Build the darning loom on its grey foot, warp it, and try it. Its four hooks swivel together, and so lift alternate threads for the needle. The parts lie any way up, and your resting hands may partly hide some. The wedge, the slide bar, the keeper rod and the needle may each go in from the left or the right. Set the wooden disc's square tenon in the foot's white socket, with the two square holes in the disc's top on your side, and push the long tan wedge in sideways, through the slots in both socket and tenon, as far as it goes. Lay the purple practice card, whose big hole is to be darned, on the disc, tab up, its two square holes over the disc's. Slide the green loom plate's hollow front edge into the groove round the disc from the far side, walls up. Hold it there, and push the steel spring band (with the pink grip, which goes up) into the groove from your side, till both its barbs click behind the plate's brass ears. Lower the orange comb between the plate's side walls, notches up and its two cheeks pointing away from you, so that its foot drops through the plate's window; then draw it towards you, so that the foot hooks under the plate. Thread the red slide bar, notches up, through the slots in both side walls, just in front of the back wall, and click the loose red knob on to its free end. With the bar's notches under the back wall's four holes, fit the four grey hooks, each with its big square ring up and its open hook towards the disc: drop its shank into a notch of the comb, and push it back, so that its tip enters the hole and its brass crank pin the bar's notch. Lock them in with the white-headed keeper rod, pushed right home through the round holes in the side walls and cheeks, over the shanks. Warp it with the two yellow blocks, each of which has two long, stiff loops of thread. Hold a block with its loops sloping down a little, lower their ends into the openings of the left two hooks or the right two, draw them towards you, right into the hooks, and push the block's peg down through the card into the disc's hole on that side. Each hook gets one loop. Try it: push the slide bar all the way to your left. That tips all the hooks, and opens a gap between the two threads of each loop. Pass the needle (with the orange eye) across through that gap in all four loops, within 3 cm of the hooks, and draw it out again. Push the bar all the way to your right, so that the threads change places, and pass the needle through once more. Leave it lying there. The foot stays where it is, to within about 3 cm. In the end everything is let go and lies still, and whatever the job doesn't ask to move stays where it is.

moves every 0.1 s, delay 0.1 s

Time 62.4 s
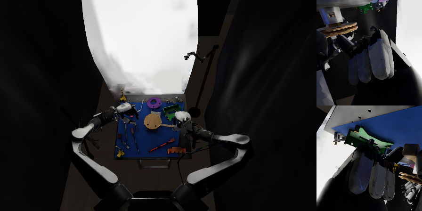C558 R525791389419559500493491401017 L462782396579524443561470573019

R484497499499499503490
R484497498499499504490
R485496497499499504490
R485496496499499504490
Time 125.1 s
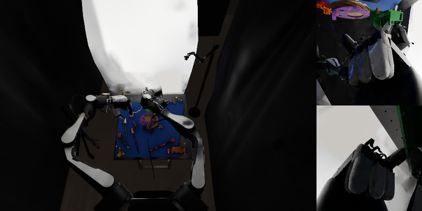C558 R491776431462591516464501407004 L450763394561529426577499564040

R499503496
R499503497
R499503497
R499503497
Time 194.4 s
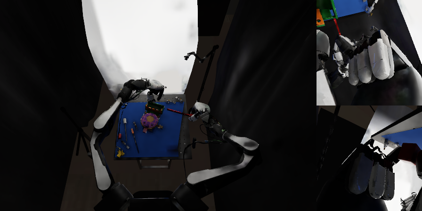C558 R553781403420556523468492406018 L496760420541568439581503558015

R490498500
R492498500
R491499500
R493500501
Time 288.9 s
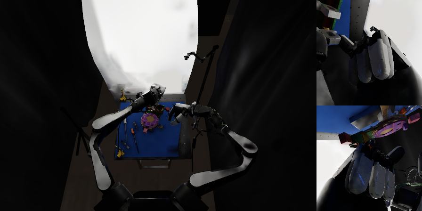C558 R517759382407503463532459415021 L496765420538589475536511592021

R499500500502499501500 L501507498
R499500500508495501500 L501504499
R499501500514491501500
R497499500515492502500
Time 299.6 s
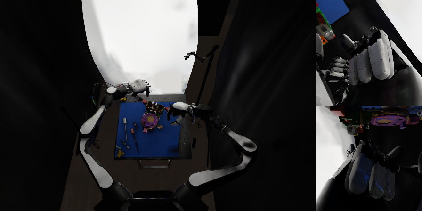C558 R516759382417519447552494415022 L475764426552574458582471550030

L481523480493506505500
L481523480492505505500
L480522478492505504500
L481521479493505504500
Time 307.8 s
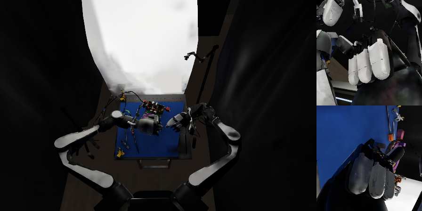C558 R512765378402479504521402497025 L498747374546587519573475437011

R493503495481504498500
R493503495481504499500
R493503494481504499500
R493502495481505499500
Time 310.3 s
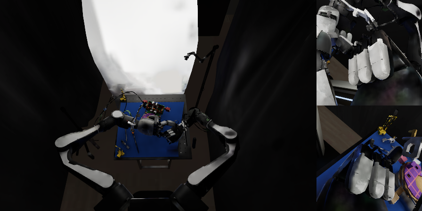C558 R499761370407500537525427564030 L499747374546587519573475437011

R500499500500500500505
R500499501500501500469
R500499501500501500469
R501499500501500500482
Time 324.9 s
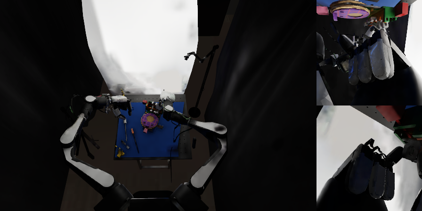C558 R500771419425559529462497408020 L450762393562529427577498564026

R498499494
R492494493
R493492494500498502490
R493491494499498503490
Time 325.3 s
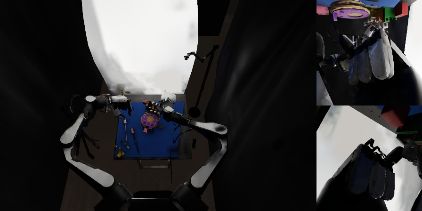C558 R502771418427561531460498408020 L450762393562529427577498564026

R492490494499497503490
R491489495499497503490
R490490497500498503490
R489492497500498503490
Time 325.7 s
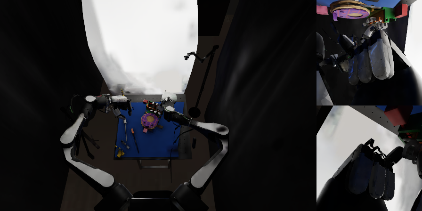C558 R503770417427561530460497408020 L450762393562529427577498564026

R489493497500497503490
R489493497500497503490
R488493497500497503490
R488493497500498503490
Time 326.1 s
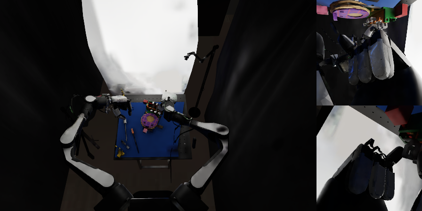C558 R503770417427562530460497408020 L450762393562529427577498564026

R489495497500498503490
R489497497500497503490
R490498497500498502490
R492499498
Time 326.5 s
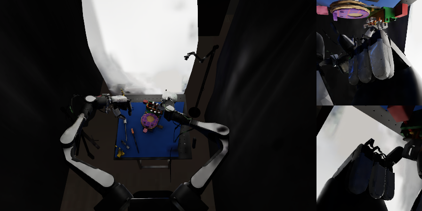C558 R503769418427561530460497409020 L450762393562529427577498564026

R493499498
R495500499
R496500499
R498500499
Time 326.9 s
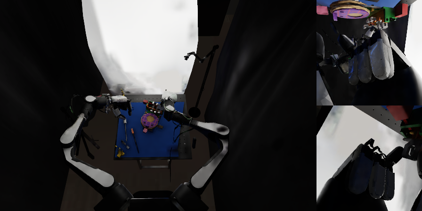C558 R503769418426561530460497409020 L450762393562529427577498564026

hold
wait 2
R499502500500499502490
R499504500500499503490
R500506499500500503490
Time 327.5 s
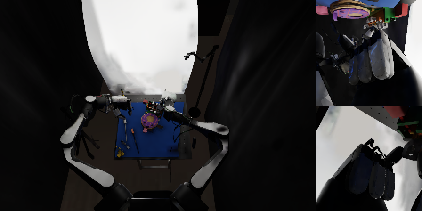C558 R501768418424558529462496408020 L450762393562529427577498564026

R504508499499501503490
R503508499500500501490
R502507499
R501505499
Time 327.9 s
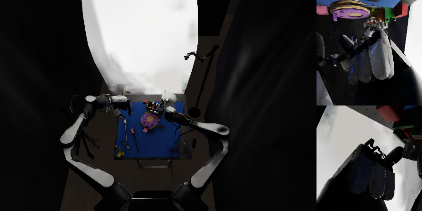C558 R501771417423555530461495408020 L450762393562529427577498564027

R501503499
R502502499
R502502499
R501502499
R501502499
R501502499
R501502499
R501502499
R501502499
hold
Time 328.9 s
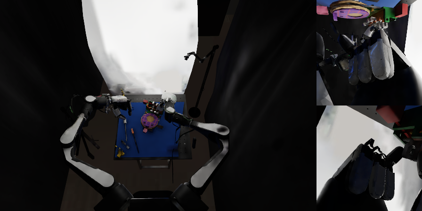C558 R501770417422555530461496408020 L450762393562529427577498564027

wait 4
R501501500
R502500500
R503501499
R504501499
hold
R500495503
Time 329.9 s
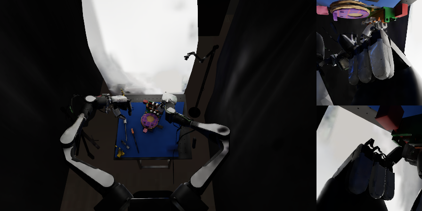C558 R502772416423556529462495408020 L450762393562529427577498564027

R500495503
R500495503
R500495503
R500496502
R500498501
R500498501
hold
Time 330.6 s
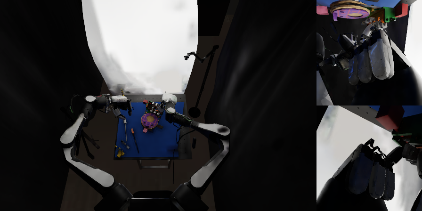C558 R502772417423556530461495408020 L450762393562529427577498564027

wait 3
R499500501
R499500502
R499500502
R498500502
R498500502
R498500501
R498501500
hold
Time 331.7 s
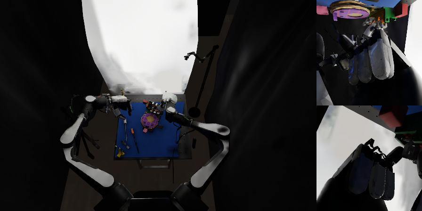C558 R502771417423556530461495408020 L450762393562529427577498564027

R498501499
R498501499
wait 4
R501501501
R502501501
R502501501
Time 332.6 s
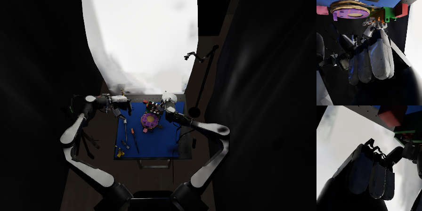C558 R502771418423556530461495408020 L450762393562529427577498564027

hold
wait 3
R502502499
R502503499
R502503499
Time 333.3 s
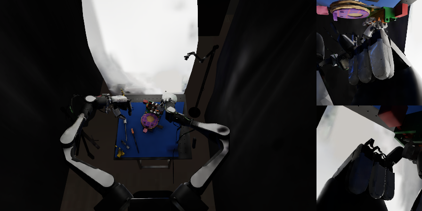C558 R502772417423556529461495408020 L450762393562529427577498564027

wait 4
R500498501
R500497501
R499497502
R499498503
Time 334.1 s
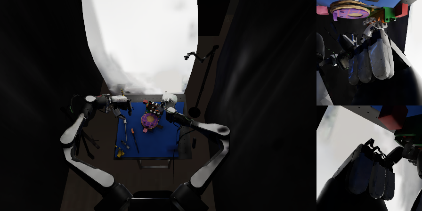C558 R502772417423556529462495408020 L450762393562529427577498564027

R500498503
R501499503
R500499502
hold
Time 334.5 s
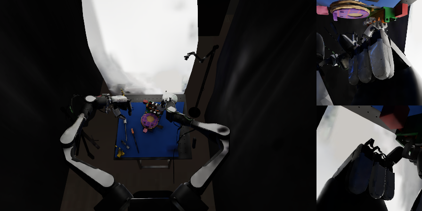C558 R502772418422556529462495408020 L450762393562529427577498564027

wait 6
R501500501
R501500502
R502500503
R502500503
R501500503
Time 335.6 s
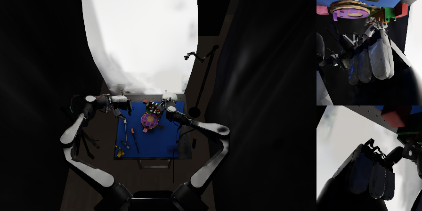C558 R502772419422556529462495408020 L450762393562529427577498564027

R501500504
R501500503
R501500502
hold
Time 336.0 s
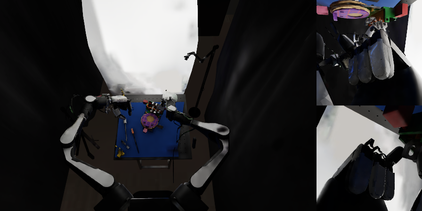C558 R503772420422556529462495408020 L450762393562529427577498564027

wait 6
R501501501501500500530
R501501501501500500530
R501501500500499500523
R498502497499499501515
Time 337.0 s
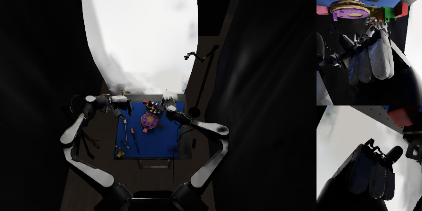C558 R503772421423556530462497408035 L450762393562529427577498564027

R498501497499499501510
R498501497499499500507
R498501497499499500506
R498501498500499501505
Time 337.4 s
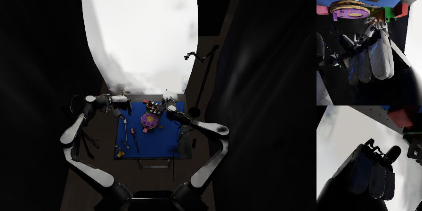C558 R503772421423556530462496408040 L450762393562529427577498564027

R498501499500500501505
R500500499500500500505
R495501501500500500505
R491500502
R491500501
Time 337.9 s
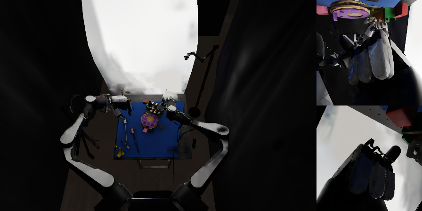C558 R502772421422555530462496408041 L450762393562529427577498564027

R490500501
R491500503
R490500503
R491499502
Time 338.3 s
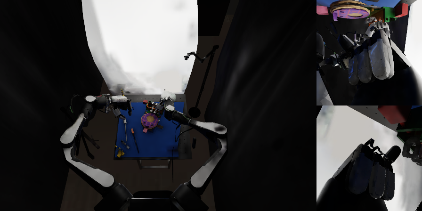C558 R500772422422555530462496408041 L450762393562529427577498564027

R492499502
R492499503
R494499503500500500460
R496499501500500500460
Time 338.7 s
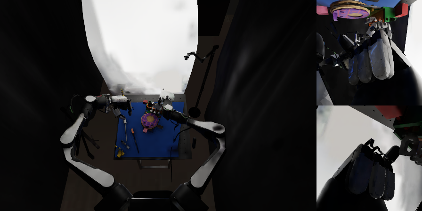C558 R497772422422555529462495408029 L450762393562529427577498564027

R498500501500500500473
R500500502500500500484
R501499502500500500484
R501499502501501500484
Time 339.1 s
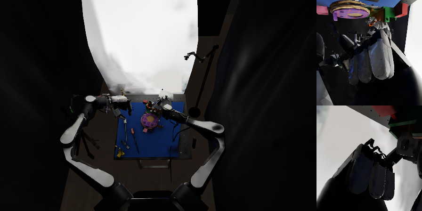C558 R497773422422556528463494407020 L450762393562529427577498564027

R501499502
hold
R501499502
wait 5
R501500500500500500530
R501500500500500500530
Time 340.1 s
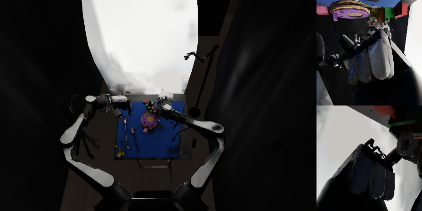C558 R496773422422556529463495407021 L450762393562529427577498564027

R500500500500500500523
R498502496498499500514
R497501496499499500510
R497500497499499501507
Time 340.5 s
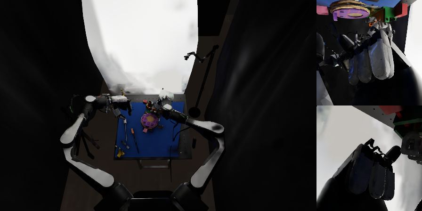C558 R497772423423556530462496408039 L450762393562529427577498564027

R498500498499499500506
R500500499500500500505
R499500500500500500505
R495501501500500500505
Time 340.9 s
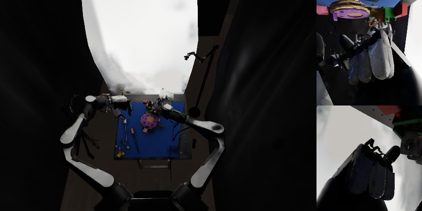C558 R497772423423556530462496408040 L450762393562529427577498564027

R490500502500500500505
R490501501500499500505
R489500501500499500505
R491500502
R490500502
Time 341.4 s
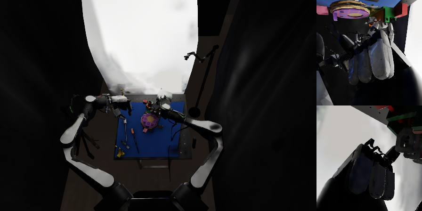C558 R494772424422556529462496408041 L450762393562529427577498564027

R491500502
R492500503
R492500503
R493500503
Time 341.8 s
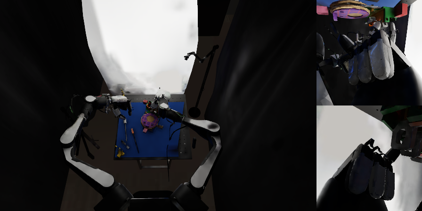C558 R492772425422556529462496408041 L450762393562529427577498564027

R495500501500500500460
R497500500500500500460
R499500501500500500473
R501500501500501500484
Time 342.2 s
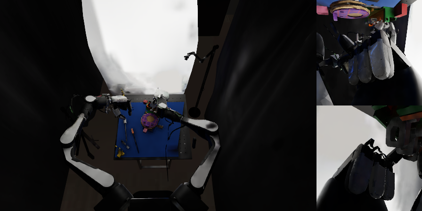C558 R490773425422556528463495407020 L450762393562529427577498564027

R501500501500501500484
R501500501500500500484
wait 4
R501499501500500500514
R501500501500500500508
R500500501501500500505
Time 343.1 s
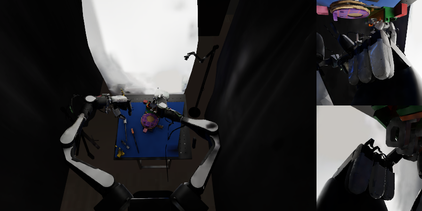C558 R490773425422556528463495407020 L450762393562529427577498564027

hold
hold
hold
R503499499
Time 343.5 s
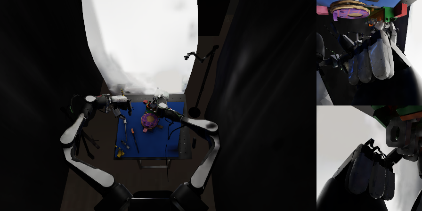C558 R489773425422555528463495407020 L450762393562529427577498564027

R505499499
R506499498
R507499498
R507500498
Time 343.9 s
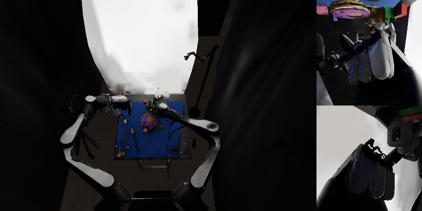C558 R490772424421555528463496407021 L450762393562529427577498564027

R508501498
R507501499
R505501500
R504500500
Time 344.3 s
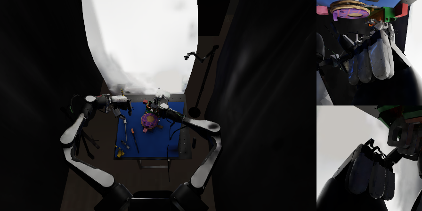C558 R491772424421555528464496407021 L450762393562529427577498564027

R504501500
R504501500
R504501500
R503501500
R502500500
hold
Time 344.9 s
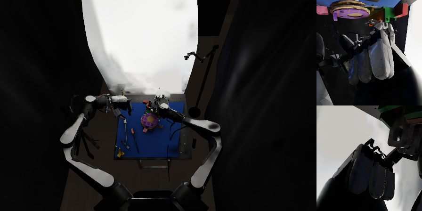C558 R492772424421555528463495407021 L450762393562529427577498564027

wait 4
R503501500
R505501499
R504501499
R503501500
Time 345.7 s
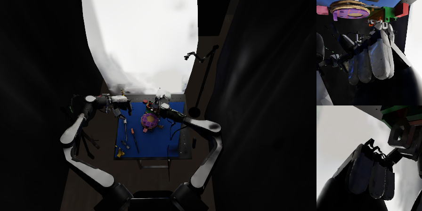C558 R493772424421555529463495407021 L450762393562529427577498564027

R501501500500500500518
R500501500500500500518
R499502500499500500514
R496502498499499500509
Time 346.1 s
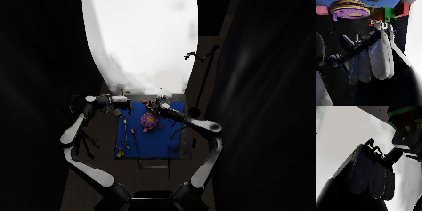C558 R495772424422555530462496408031 L450762393562529427577498564027

R495501498500499501507
R495501498500499501506
R496501498499499500505
R497500499500499500505
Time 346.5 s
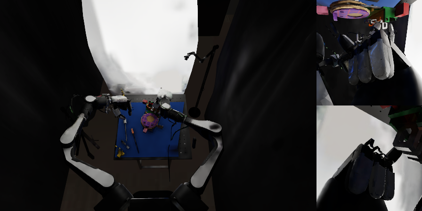C558 R495772424423556530462496408033 L450762393562529427577498564027

R497499499500500501505
R499499499500500501505
R499499500500500500505
R500499500500500500505
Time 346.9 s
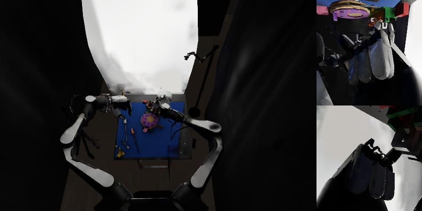C558 R494772424422555530462496408033 L450762393562529427577498564027

R500500500500500500505
R500500500500500500505
hold
R500497500500500500510 L492505487502498502496
R500495500500500500510 L485509475504497505500
R500494500500500500508 L481509470503496505500
R500491501500500500506 L482513472503496505500
R500489500500500500505 L485519471502496504500
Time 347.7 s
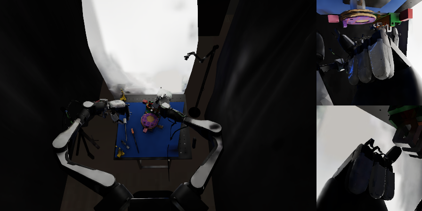C558 R494771424422556529462496408038 L446767385563537431575498567027

R500487501500500501505 L487522470501496504500
R501484501500500500505 L489524470501496504500
R501481501501500500505 L490525472501496504500
R500481501501501501505 L491523473500497504500
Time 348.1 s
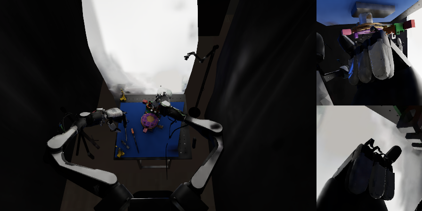C558 R494765424422556529462496407038 L442776375564543436572497570027

R501487500500501501505 L494515480498498503500
R501494500500500500505 L497513485499498502500
R501498500500500500505 L499513490501498502500
L499514488500499502500
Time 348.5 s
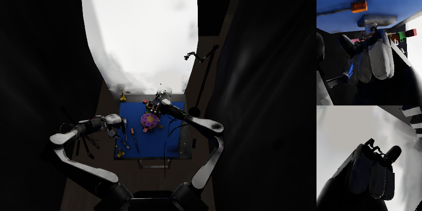C558 R494762424422556529462496408039 L440782370564546439570498572027

L500512490500499502500
L500509492
L501507493
L500507494500499501500
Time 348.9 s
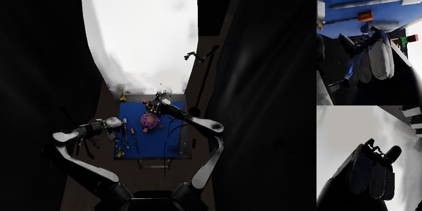C558 R494762424422556529462496408039 L439786367564548440569499573027

L501507494
L501507494500499500500
L501506495
L501503496
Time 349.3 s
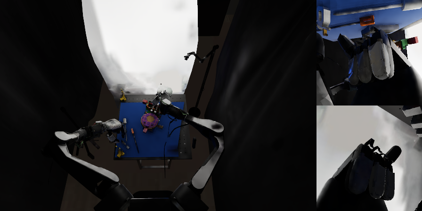C558 R494762424422556529462496408039 L439788366564550442568499574027

L501501498
hold
hold
L503506498
L505513496
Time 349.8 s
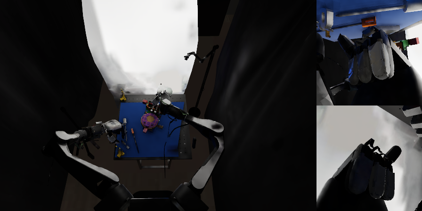C558 R494762424422556529462496408039 L439789365564550442568499574027

L505515495
L505514495
L504511497
L502508498
